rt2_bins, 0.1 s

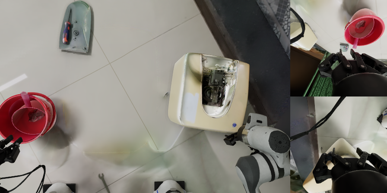R 373 -559 288, -2 -3 -100, -55 83 -1, 87. L 366 361 400, 54 -35 -76, 20 94 -29, 40. Camera 500 -78 1336, 3 -7 -100, 0 -100 7

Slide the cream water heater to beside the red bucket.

0 128 131 129 129 127 126 5 128 128 128 128 128 128 139
